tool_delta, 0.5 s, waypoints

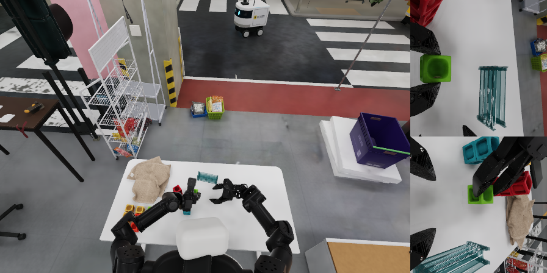R 48 1284 608, -78 59 21, 26 -1 97, 76. L -64 1267 612, 12 78 62, 98 1 -20, 44. Camera 1335, 1 75 66, 100 -1 0

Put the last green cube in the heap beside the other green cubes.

R515445510471505517501 L500453383503502496476
